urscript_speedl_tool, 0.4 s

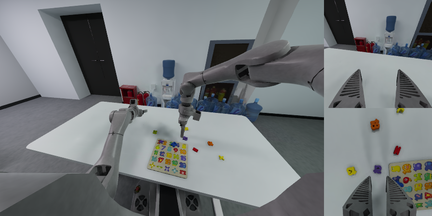R 148 526 539, 0 100 1, -33 1 -94, 51. L -201 457 748, 0 46 89, 100 0 0, 119. Base. Camera 581, 0 50 87, 100 1 0

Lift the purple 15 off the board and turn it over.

speedl(in_tool([-0.004, 0.002, 0.010, -0.01, 0.00, -0.01]), a=5) # right
rq_move(146) # right
speedl(in_tool([0.000, 0.000, 0.000, 0.00, 0.00, 0.00]), a=5) # left
rq_move(2) # left
set_base([0.000, 0.000, 0.000])
